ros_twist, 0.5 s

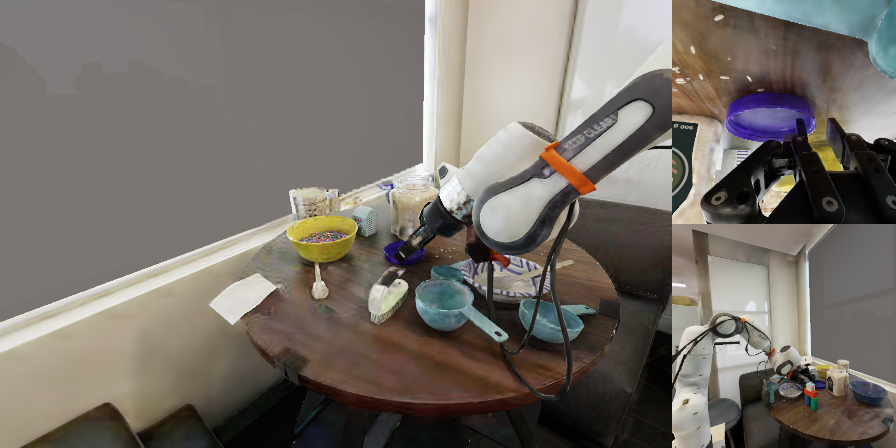R 673 64 31, 65 8 -75, -11 99 1, 27. Camera 302 599 374, 68 -63 -38, -70 -70 -9

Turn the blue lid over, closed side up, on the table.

twist: {linear: {x: 0.004, y: 0.000, z: -0.009}, angular: {x: 0.00, y: 0.00, z: 0.00}}
gripper: {position: 0.026}
